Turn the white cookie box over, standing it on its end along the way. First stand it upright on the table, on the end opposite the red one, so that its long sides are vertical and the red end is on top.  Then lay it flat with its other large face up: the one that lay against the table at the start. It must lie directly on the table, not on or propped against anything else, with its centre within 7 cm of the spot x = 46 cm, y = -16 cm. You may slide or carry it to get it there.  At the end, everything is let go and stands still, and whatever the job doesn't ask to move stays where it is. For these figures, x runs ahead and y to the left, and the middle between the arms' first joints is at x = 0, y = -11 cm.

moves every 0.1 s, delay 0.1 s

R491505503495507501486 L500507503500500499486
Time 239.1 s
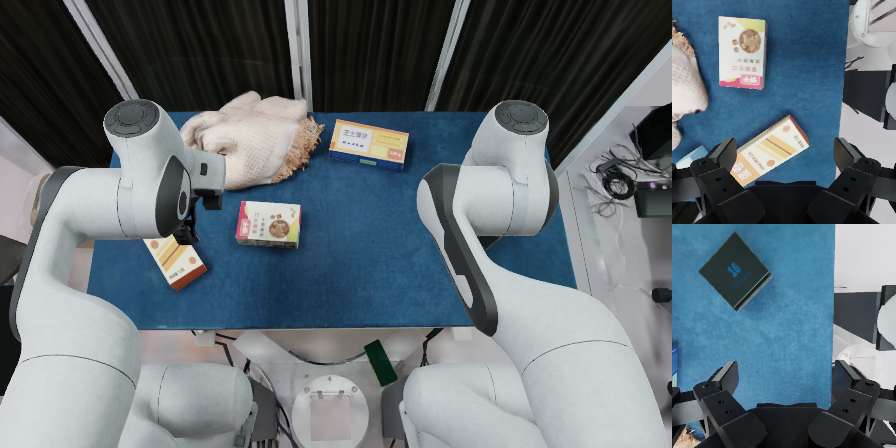C568 R558723338500600496500496400085e559635223 L432720337500600501502501400085e435636218

R481510506490513501486 L500514506500501498486
R469516510486518502472 L500523510499501497473
R459522514483520502485 L500532512499502497486
R461522516484517502486 L501533511498502497487
R460524517483517502486 L502536512498502496485
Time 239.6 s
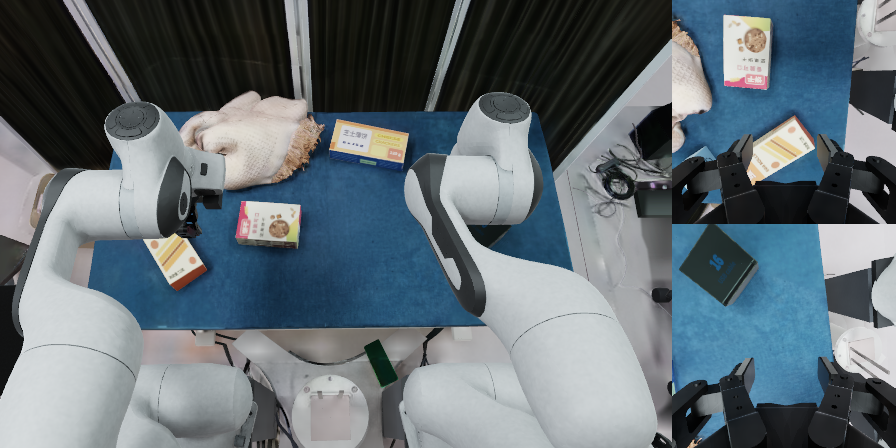C568 R551726339498599488484488402057e558632230 L432723340501600503502503400057e434635221

R458524516483517503486 L503536512497502496486
R462521514485516503487 L503532511498502495487
R460522514484516502485 L504533512498502495486
R458522514484517502486 L504534513498502495486
R461520512485516502486 L505531511498502495487
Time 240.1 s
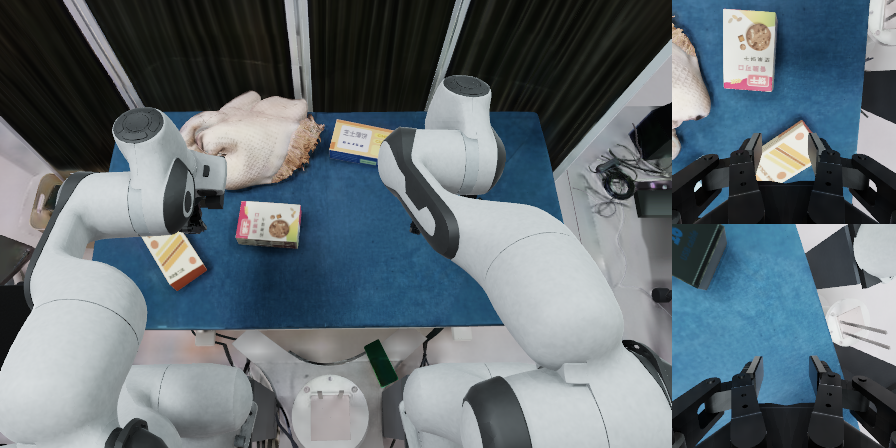C568 R539734343493596474466473410036e556628249 L431733344503600502501502400036e434632230

R459522514485516502485 L505533511498502495485
R457523514484517503486 L506535512498502495485
R461521512485516502486 L506532511498502495486
R460523513484516502485 L506534511498502495485
R458525514484517502486 L506535512498502495486
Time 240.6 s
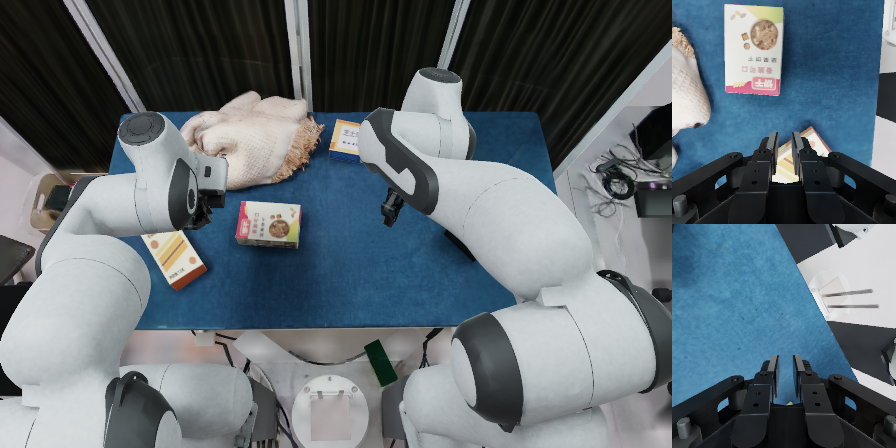C568 R526741347485592463450461423014e554628265 L430743349506600501500501400013e433629240

R462522513485516502487 L505531512499502496487
R461524513485516502500 L505532513498502496500
R459526513484517503500 L505533514498502496500
R462523512485516502500 L505530513498502496500
R461526513485516502499 L505531515498502496499
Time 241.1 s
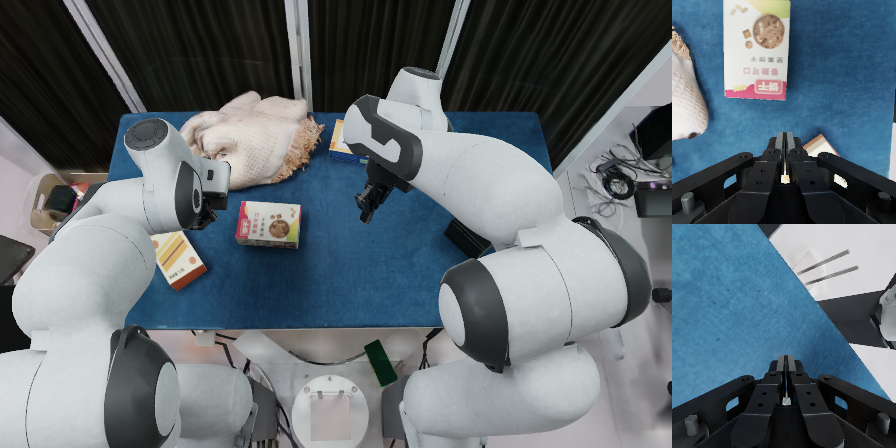C568 R513750351475585454438449440002e553631281 L430752352508600501498501400002e432628251

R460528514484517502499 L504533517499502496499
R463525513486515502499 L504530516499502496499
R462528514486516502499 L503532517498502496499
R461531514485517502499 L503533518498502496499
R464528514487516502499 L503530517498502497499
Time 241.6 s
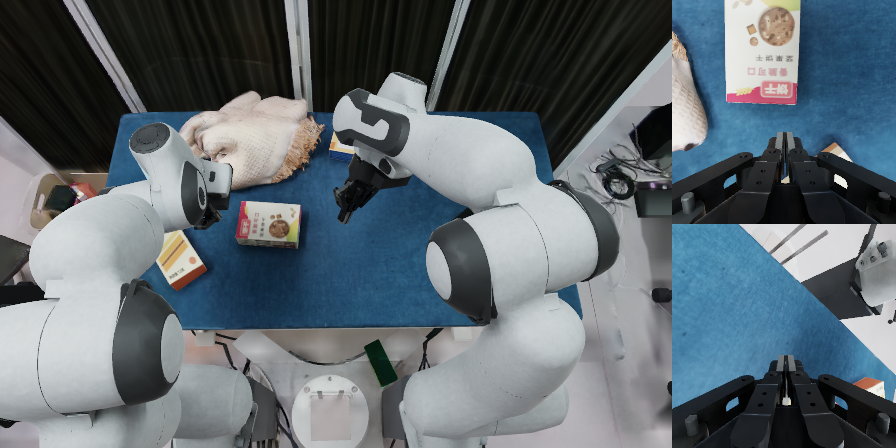C568 R501758354464577447429441462002e551637295 L431761356512599500497501400002e432628263

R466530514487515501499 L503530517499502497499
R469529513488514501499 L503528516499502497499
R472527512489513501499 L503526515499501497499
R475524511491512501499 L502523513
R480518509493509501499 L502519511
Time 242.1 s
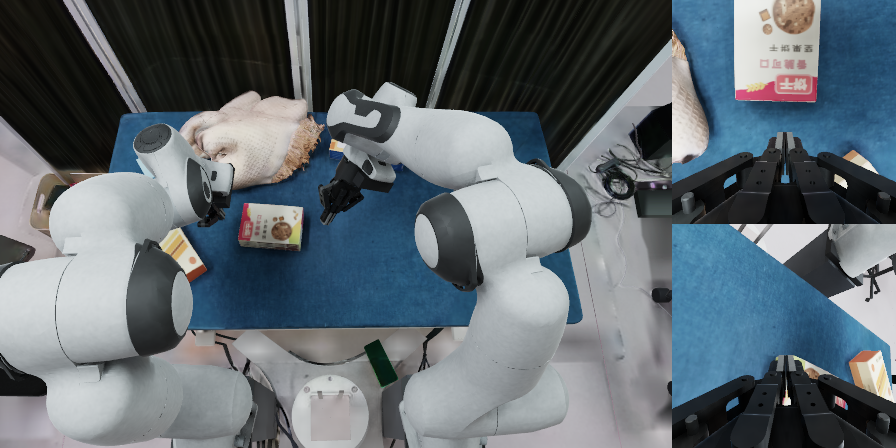C568 R492767357455569444425436482002e550644306 L431770360515599500496500400002e432630274

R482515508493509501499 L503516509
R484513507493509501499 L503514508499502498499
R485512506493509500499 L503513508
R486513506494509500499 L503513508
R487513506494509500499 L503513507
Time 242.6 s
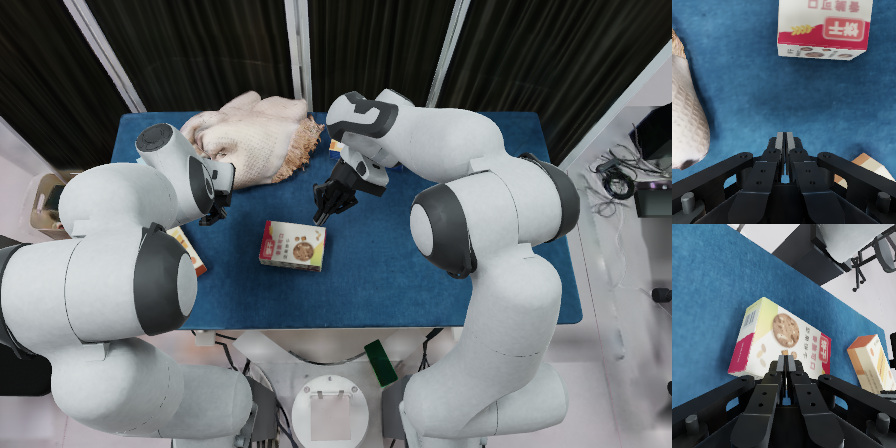C568 R488771359449565444424435493002e549648311 L431773363515599499495500400002e432631279

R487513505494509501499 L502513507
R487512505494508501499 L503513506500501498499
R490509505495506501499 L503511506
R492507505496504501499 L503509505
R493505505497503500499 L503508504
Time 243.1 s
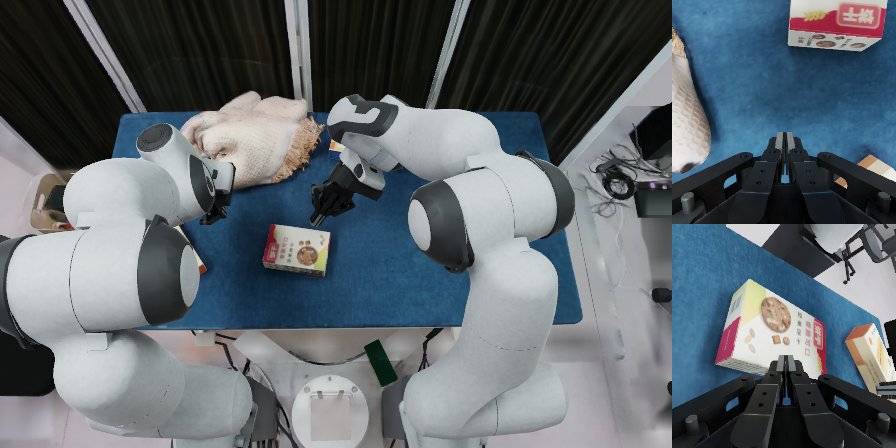C568 R486774359445562444424434501002e549650313 L431775364516599499494500400002e432632282

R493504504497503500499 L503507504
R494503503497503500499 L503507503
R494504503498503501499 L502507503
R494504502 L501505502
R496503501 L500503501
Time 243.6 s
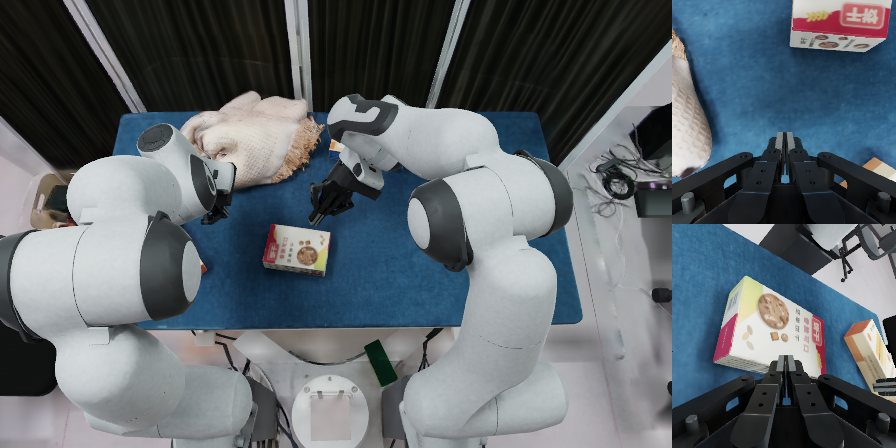C568 R485774360444562445425435504002e549651314 L431776364517598499494500400002e432633284

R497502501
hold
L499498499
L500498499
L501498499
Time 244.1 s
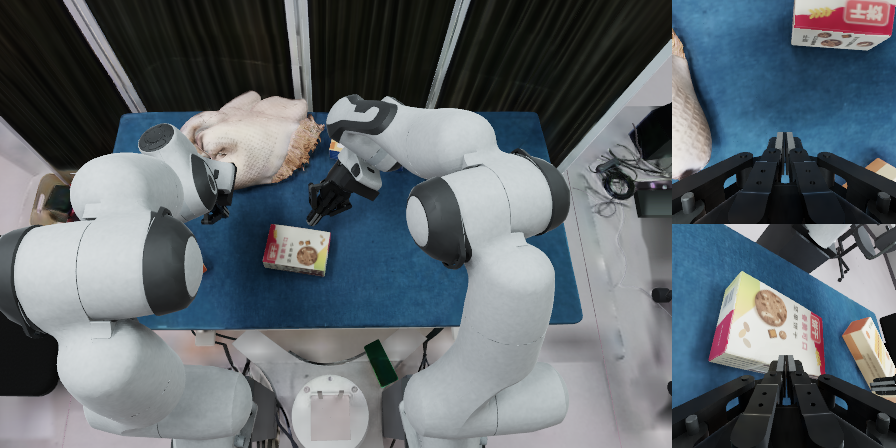C568 R484775360443561444425434505002e549652315 L431777365517599498494500400002e433633285

L501498499
L501498499
L501498499
L500498499
L500498499
L500498499
R509499490 L509498492
R517498481500501500499 L517498485500501500499
R525498472500502500499 L525498478500502500499
R532496466500503500499 L530497472500502500499
R535494463501503500499 L531496469500502500499
R536492462502503500499 L531495467
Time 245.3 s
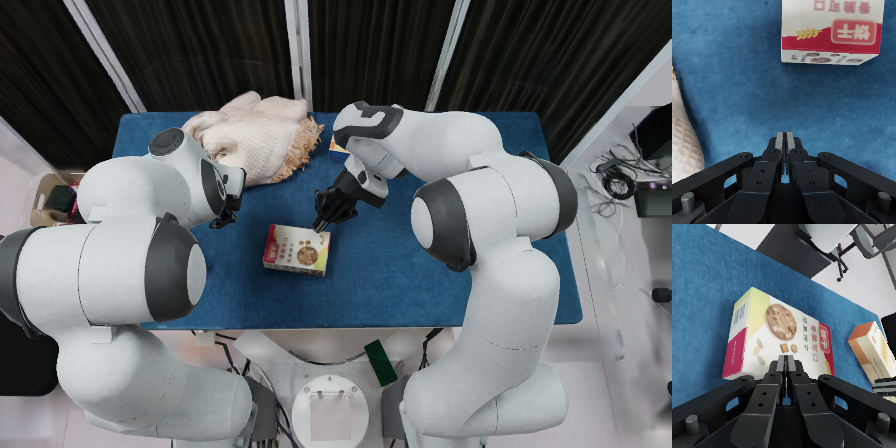C568 R489776355442560445425435508002e550650312 L437778361518598497490499401002e434633283

R535492462503502501499 L530495468501501501499
R533492462503502501499 L529495468
R527493469503502501499 L523496473501501501499
R521494476503502501499 L517496478
R515506484503501501499 L509510486
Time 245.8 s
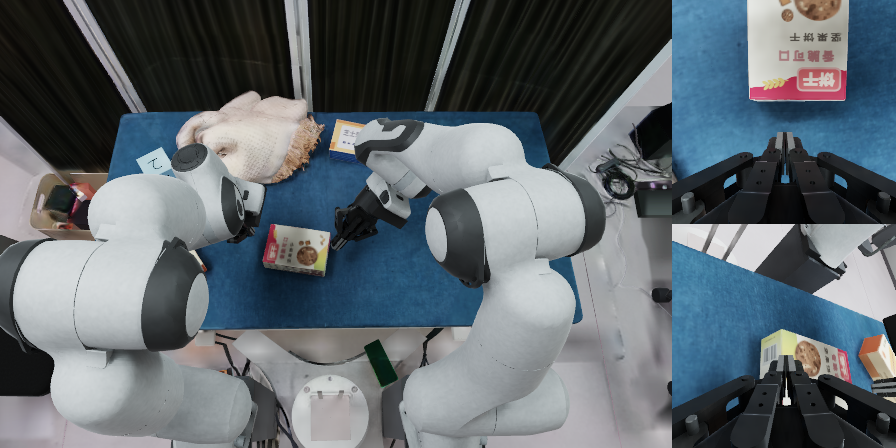C568 R499775344440560447425435511002e553643305 L448777353518598496486499401002e436631278

R511519490 L503524491
R508526493 L501532493
R506529495 L501538494
R499526497 L505535495
R494522499 L510529496
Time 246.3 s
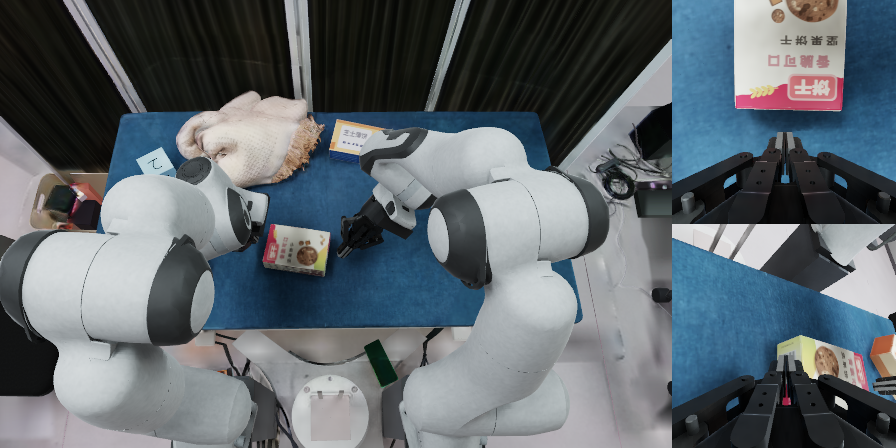C568 R502780341440562449424436511002e554643305 L449783350518598498488501401002e437632281

R486515502 L516520498
R480509504 L521513500
R476505506 L523508501
R476504506 L524506500
R483505504 L518503500
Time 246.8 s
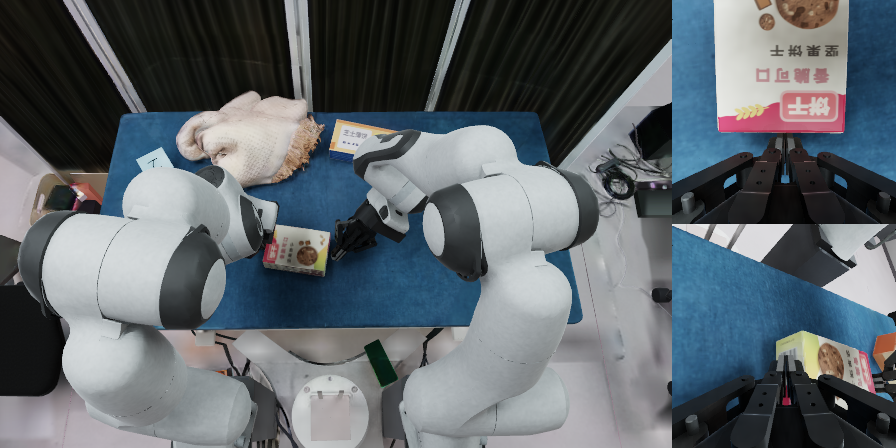C568 R498784341439561449425435511002e553646308 L454788349517598498486500401002e439634286

R491505503 L514501500
R494505503 L513497499
R495505502 L514494499
R496505502 L515489499
R497505502 L517484499
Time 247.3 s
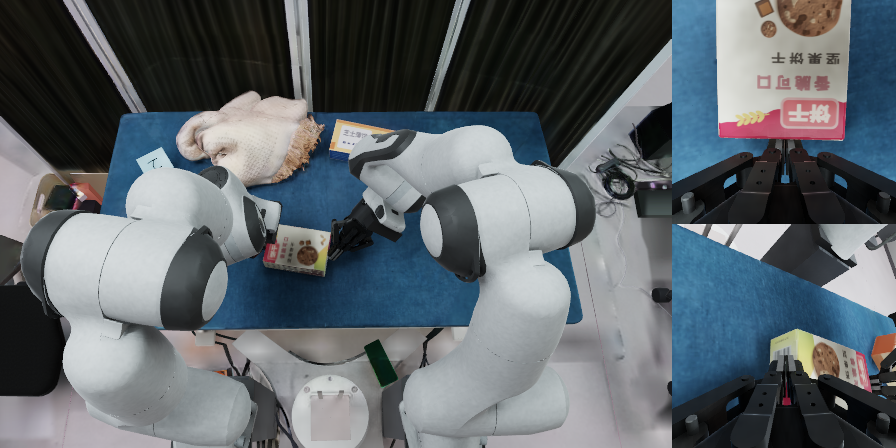C568 R497784341440562449425435510002e552646308 L455788349517599498487500401002e440634285

R498506502 L519478498
R499506501 L520474496
R500507500 L522470493
R500508499 L524468491
R501509498 L527467488
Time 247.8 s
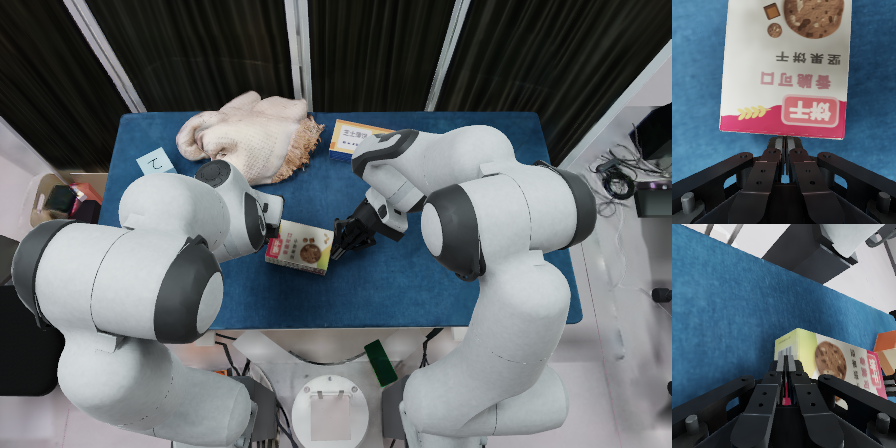C568 R498784342439562450425435511002e552646308 L457782351517599500488502401002e439632281

R501510497 L529467486498501502499
R502511497500497502499 L531468484498501503499
R502511497500497502499 L533470482498501504499
R503512497500497502499 L535473481498501504499
R503512497501496502499 L537476480498501505499
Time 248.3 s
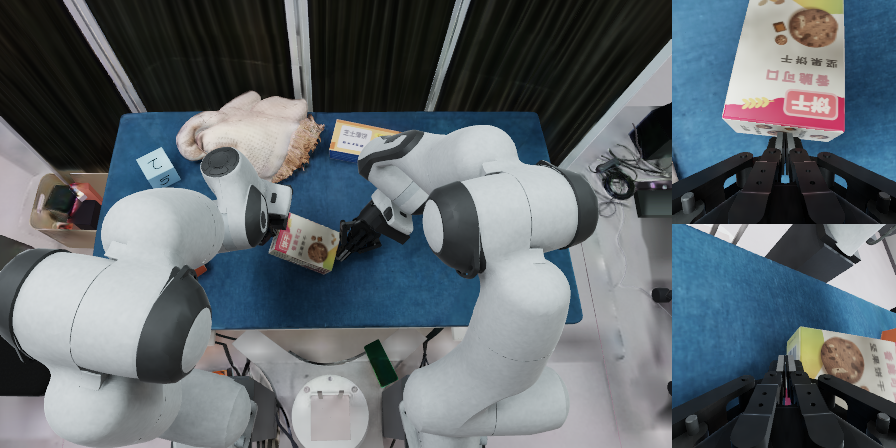C568 R502786342439562450425436513002e553646309 L462772352516599500487502401002e438629271

R503512497501496502499 L538480480498501505499
R503512497501496502499 L538483480498501505499
R504510497501496502499 L538486480497501505499
R504507497501496502499 L538489480497500506499
R505505497501496501499 L538492481497500506499
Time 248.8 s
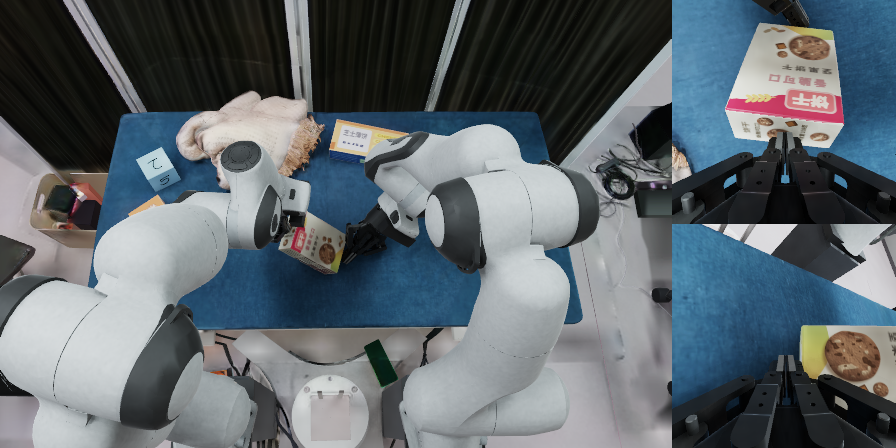C568 R505789341438561451425435514002e554648311 L471763350513599501487503401002e437628263

R505503497501496501499 L537494482497500507499
R505501497501495502499 L536497483497500507499
R505499497501495502499 L533500484497500507499
R504498497500496503499 L531502485498500506499
R503497497500496503499 L528504486498500506499
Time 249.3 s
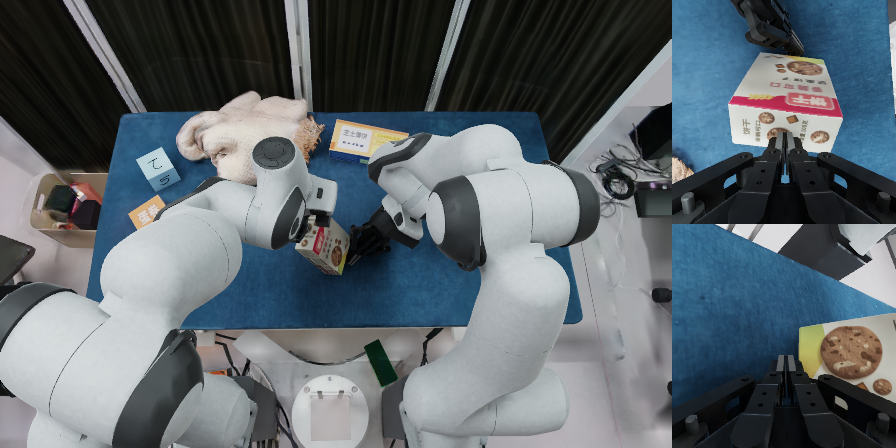C568 R508791341439562451424436513002e555648311 L482757348509600501487502401002e438628259

R503497497500496503499 L526505487498500507499
R504497497500496503499 L524506488498500507499
R504496497500495503499 L522507490498499507499
R504496497500495503499 L521508492498499507499
R504496497500495503499 L520509494498499507499
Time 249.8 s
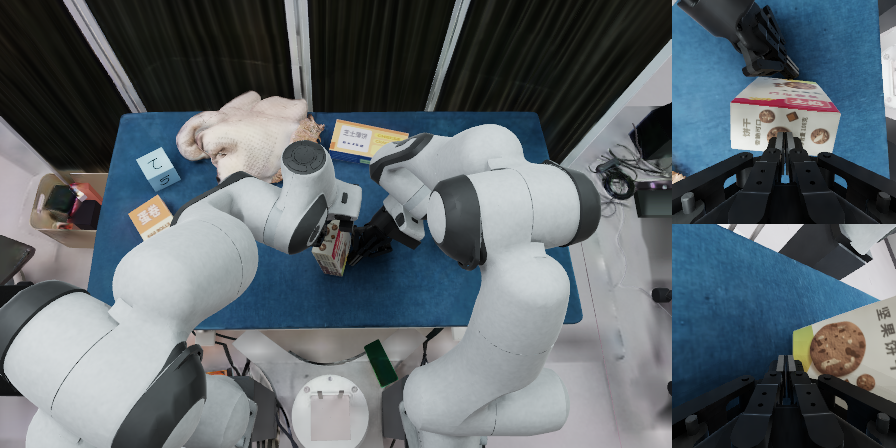C568 R508791341439562451424436514002e555648312 L491755345506600502486503401002e440628258

R503495497500496503499 L519510495498499507499
R506496497501496502499 L514509498498499506499
R508496497500496502499 L510509500498499505499
R511496497 L505505501498499504499
R514495497 L502501501498499504499
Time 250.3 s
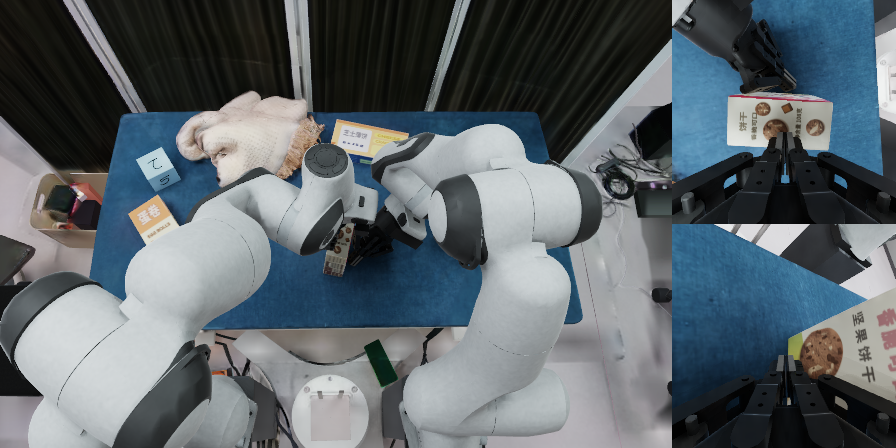C568 R509790340439561450425435512002e556648312 L497755343504600501486501401002e441628260

R520492496 L501493501499499504514
R525489495 L501485501499499504507
R529481493 L505484500499499504520
R531474490 L510485498500499504508
R535468484 L507490497500482504533
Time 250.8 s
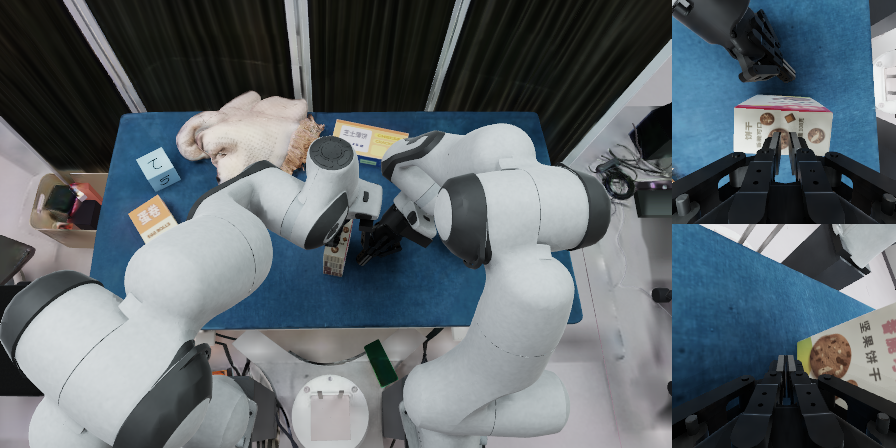C568 R515788340439560448426434512002e558647310 L499752344503600499485500401015e441628260

R537464478 L503494496500465504522
R536465476 L498497496499457504520
R536466473 L495498498499452504528
R536467472 L493498500499449504521
R534470472 L492498501500450504520
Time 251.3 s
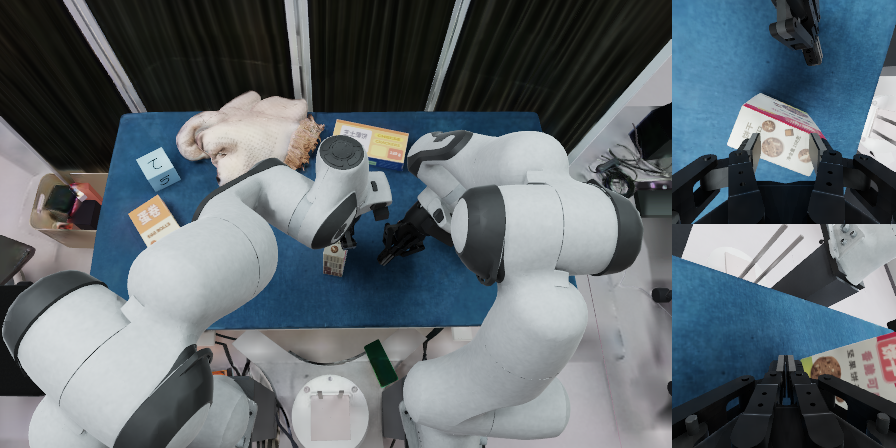C568 R527777336439559448426434512002e561641301 L502751343503600499528499404050e442628259

R534470471 L492498501500449503528
R535470470 L493498500499447503521
R533471471 L493497500499449503520
R533471471 L494497500499448503507
R534471471 L494497499499447503500
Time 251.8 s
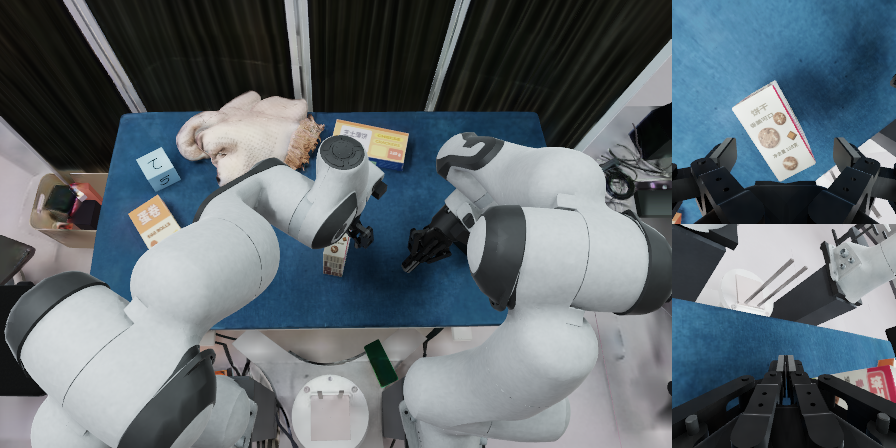C568 R540767329439559448426434512002e564635290 L502751343502600500580498440085e443628259

R532473472 L494497499499449502500
R532472471 L495497498499464502500
R532472470 L494497498500479502500
R530473471 L494496498500490502500
R531473471 L494496498500494502500
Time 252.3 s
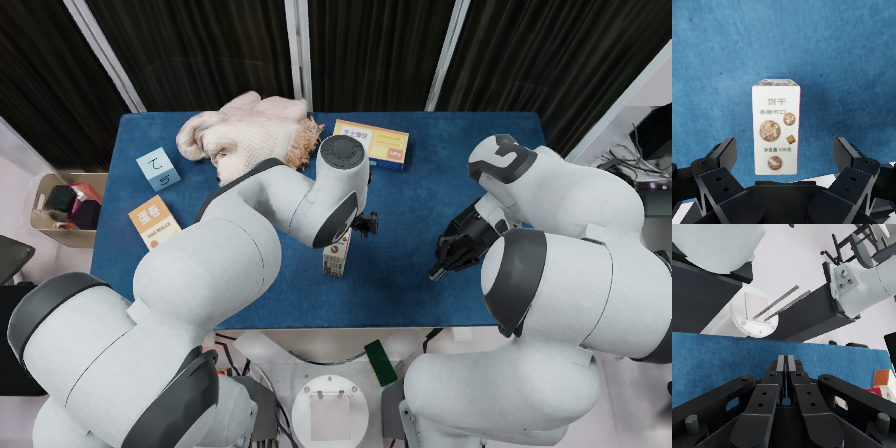C568 R553758322439559448426434512002e565631279 L502751343502600500598498482085e443628259

R532473471 L494496498500496502500
R530475472 L494497498500496503500
R529476472 L495497498500497503500
R526478474 L496498499
R522480476 L498499500
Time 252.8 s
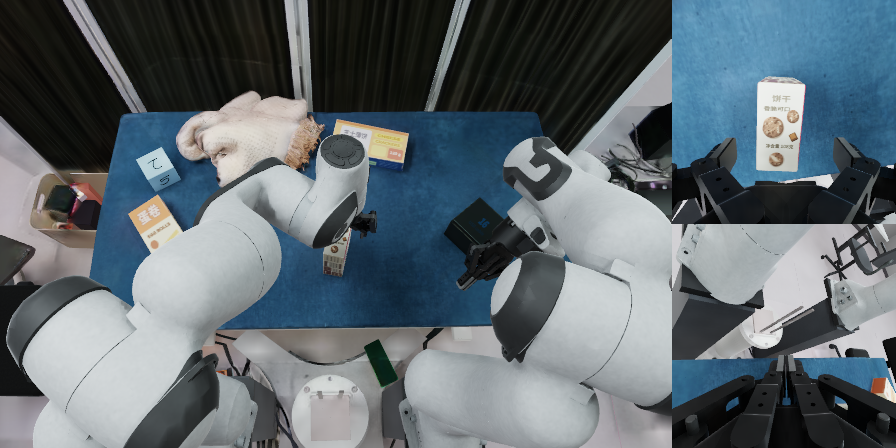C568 R565748314439560448426434512002e566629269 L501750343501600499599499487085e443628258

R518483479 L498500501
R513488484 L499501501
R511490486 L499501502
R509492488 L499501502
R509493488 L499501502
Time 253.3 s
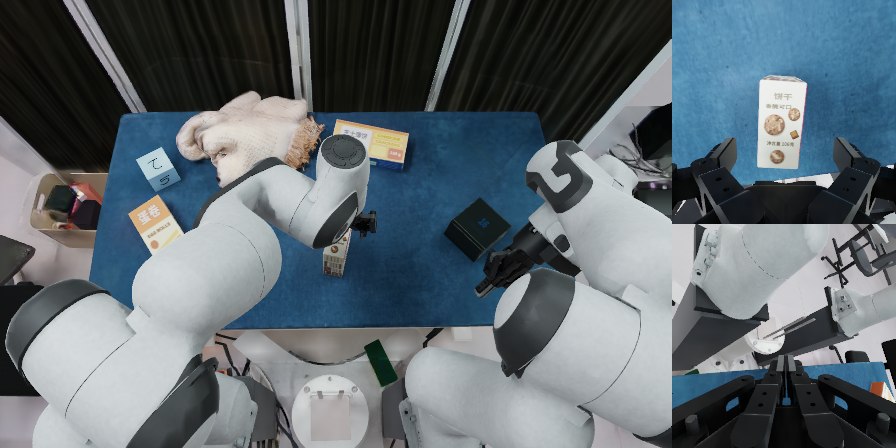C568 R571743309439560448426434512002e565628263 L501750343501600500599499488085e443628257

R509493489
R509492490
R509492490
R509491491
R507493492
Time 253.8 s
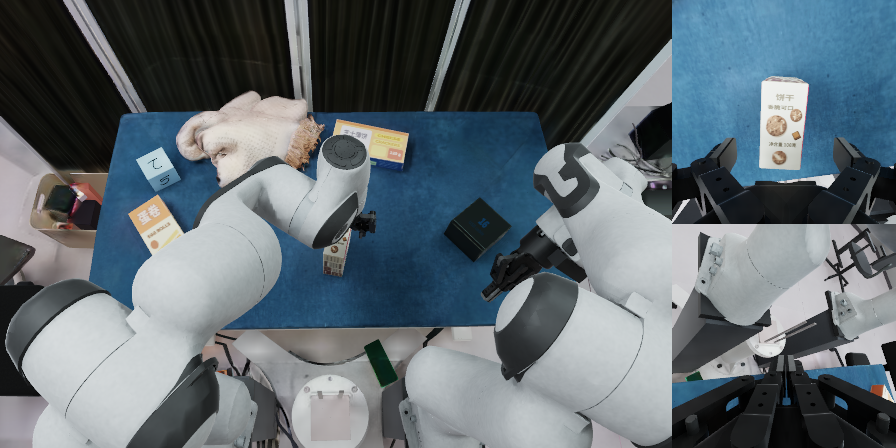C568 R574741307439560448426434512002e565628261 L501750343500600500599500487085e443628257

R505494494
R504496495
R503497495
R503497495
R502497495
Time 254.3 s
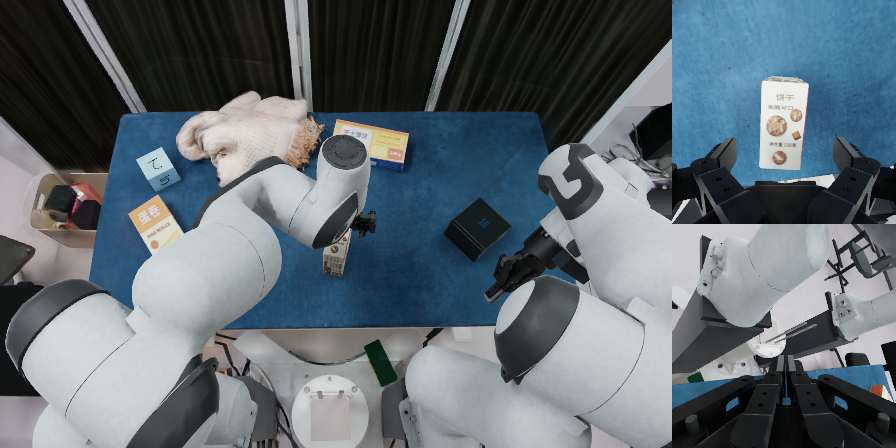C568 R575741306439560448426434512002e565628260 L501750343500600500599500487085e443628257

R502497496
R501498498
hold
hold
R498501499
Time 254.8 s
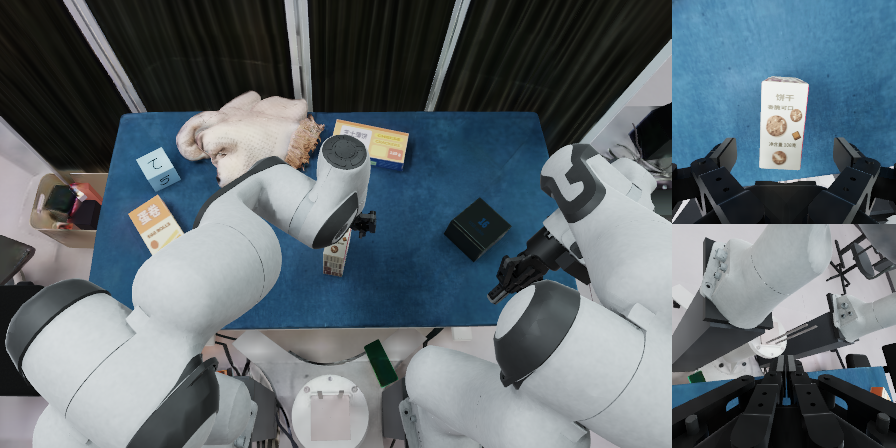C568 R576739305439561449425434510002e564628259 L501750343500600500599500487085e444628257

R498502499
R498502499
R499502499
hold
hold
hold
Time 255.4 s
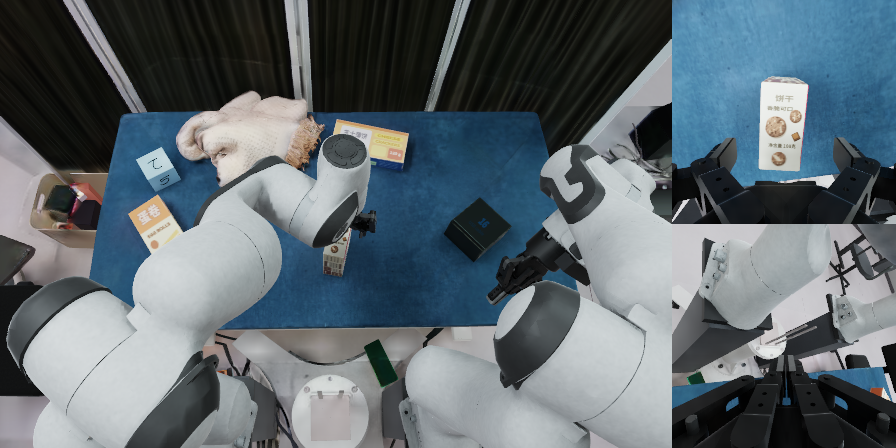C568 R576740305439560448426434510002e564628259 L501750343500600500599500487085e444628258

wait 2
L499509501500502500500
L499519502500504500500
L499528504500506499500
L499534505500507499500
L498532504500505498500
L498528502500504498500
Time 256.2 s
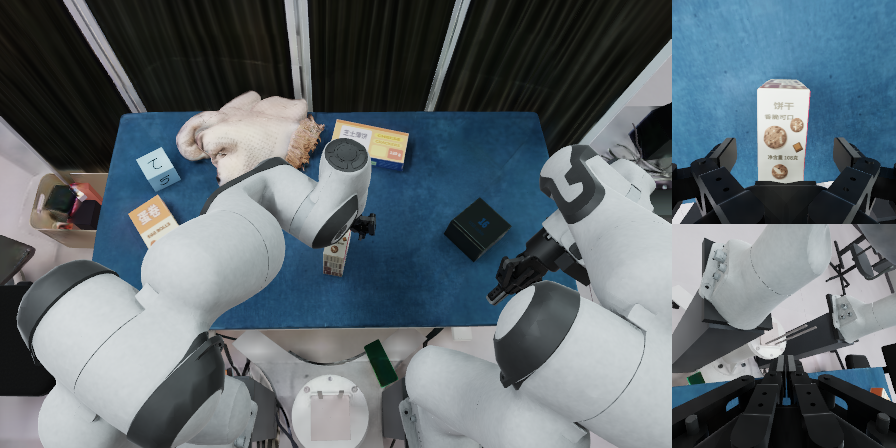C568 R576740305439560448426434510002e564628259 L501756344499600499599501484085e444629263

L497518501501503499460
L497509500502503499460
L497503500502502499460
L497500500502502499460
L497500500502502499460
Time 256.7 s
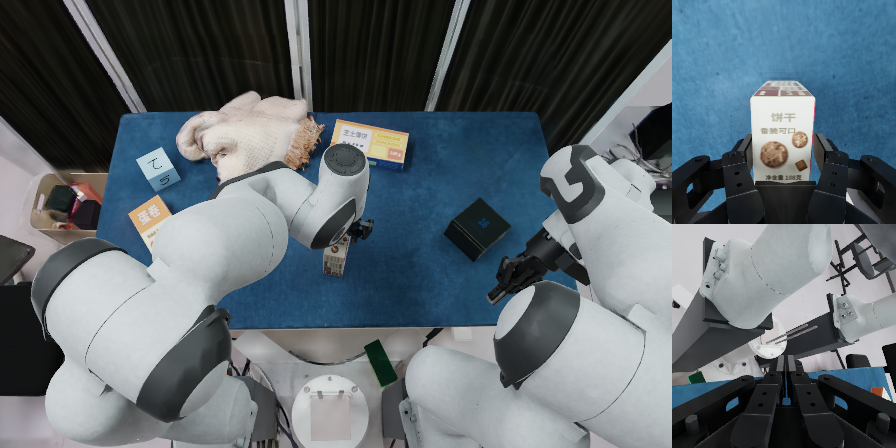C568 R576740305439561449425434510002e564628259 L501762345499600498598500482047e445630269

L498500499502502499460
L498500499502502499460
L498500499502502499460
L498500499502502499460
L498500499
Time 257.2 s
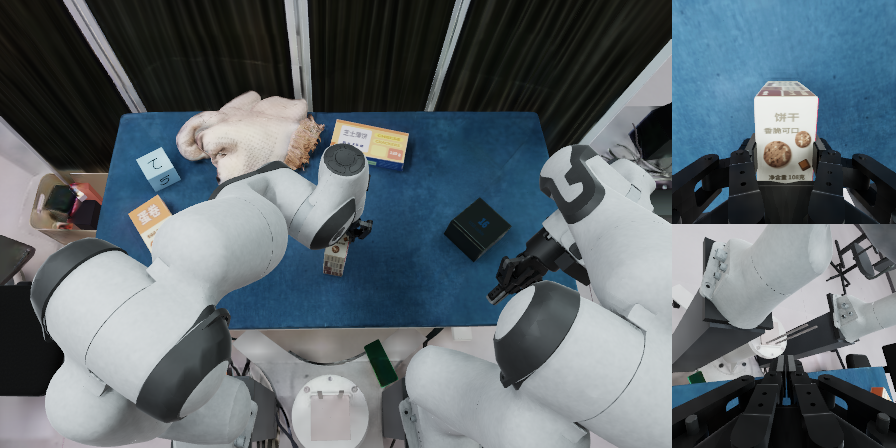C568 R576740305439561449425434510002e564628259 L501762345500600498598500482042e445630269

L498500499
L498500498
L498500498
L498495498
L498490498
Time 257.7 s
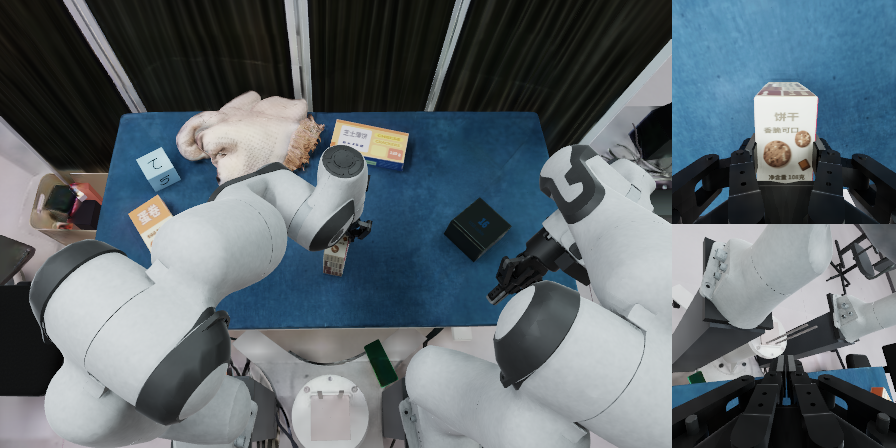C568 R576740305439561449425434510002e564628259 L501762345500600499598500481041e445629268

L498480498
L498470498
L498471497
L498476496
L499482495
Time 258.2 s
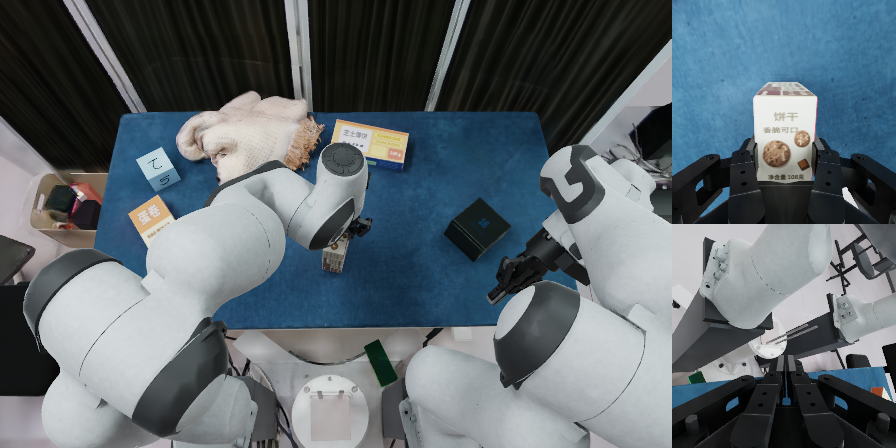C568 R576740305439561448425434510002e564628259 L500758346500600501598500479040e445629266

L500488494
L500491494497499499490
L500491493497499499490
L500491495
L501492498
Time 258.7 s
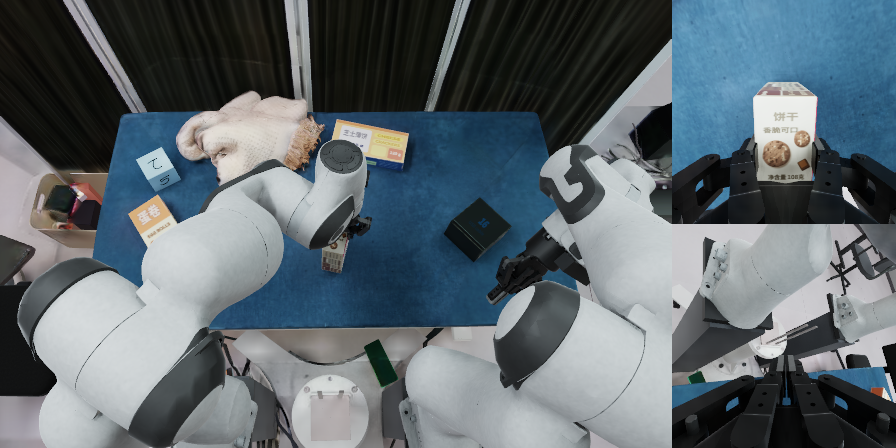C568 R576740305439561448425434510002e564628259 L500756345500600500598500480040e444629263

L501494499
L502497500
L502500500
L502502500
L502502500
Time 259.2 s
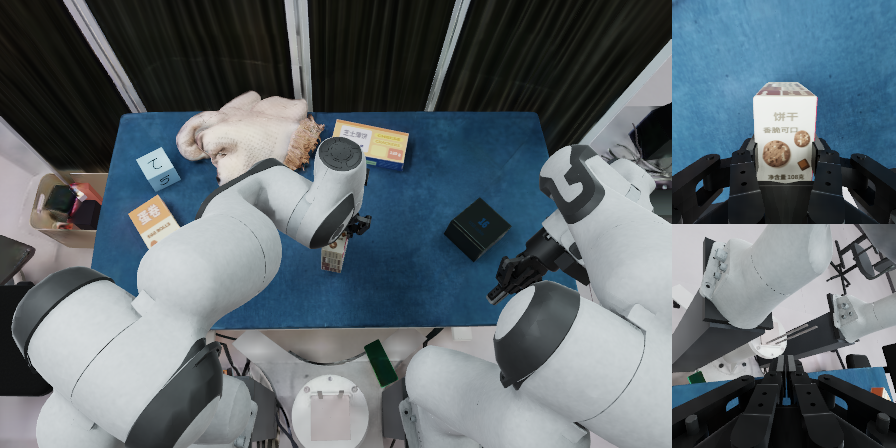C568 R576740305439561448425434510002e564628259 L500754344500600500598500480040e444628261

L502502500
L502502500
L502502500
L501502501
L501502501
L501502501
L503500510501499508490
L505498519503498517490
L509498533505497524490
L516499544506497526490
L521504550506497526490
L522510554506497526490
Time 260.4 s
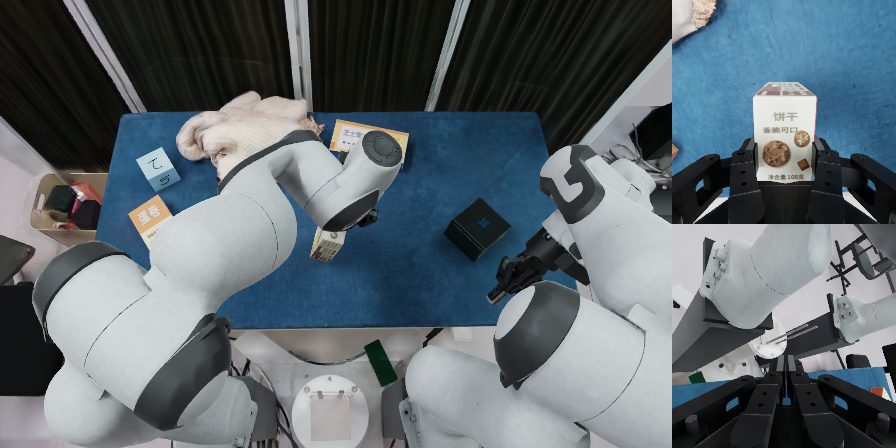C568 R576740305439561448425434510002e564628259 L499751351477597504595523481040e447631270

L522517554506496527490
L522521553507496527490
L519522546507496527490
L515521539508496527490
L511520528508497519490
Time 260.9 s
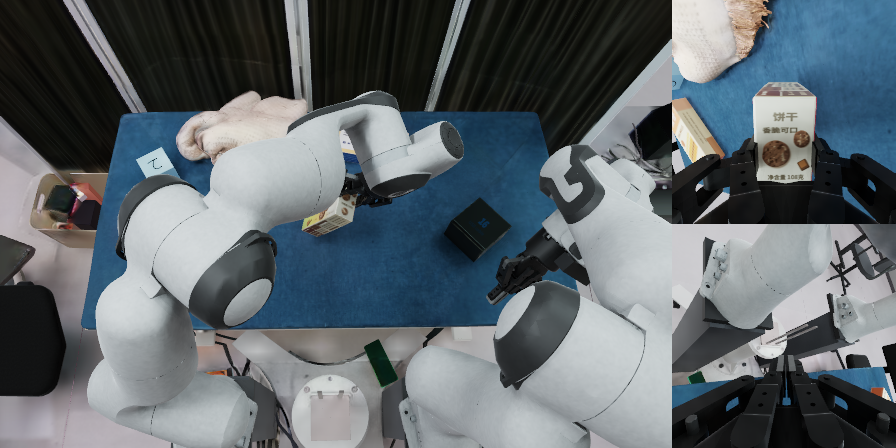C568 R576740305439561448425434510002e564628259 L504756366445583506582555484040e456642296

L509517520507498511490
L506513516506499505490
L501508514506500502490
L500504513506500502490
L500504512506500501490
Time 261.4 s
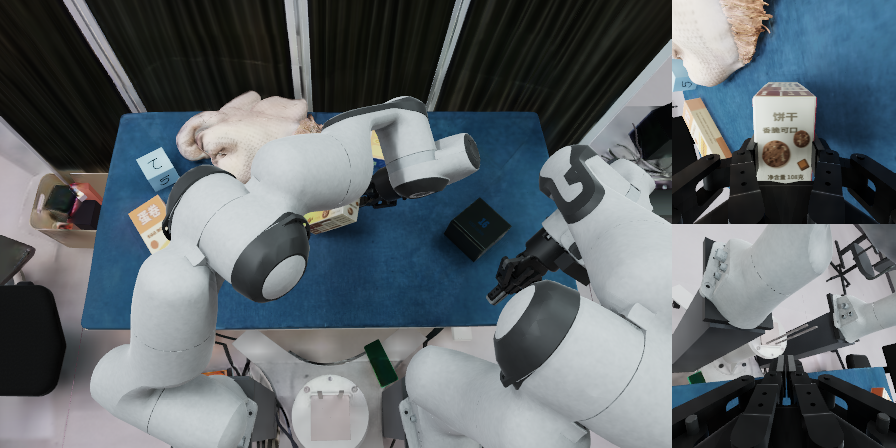C568 R576740305439561448425434510002e564628259 L506764369435576505574565486040e465653305

L502504511506500501490
L503505510506501501490
L505506510506501501519
L507506510506501500519
L509508510506501500534
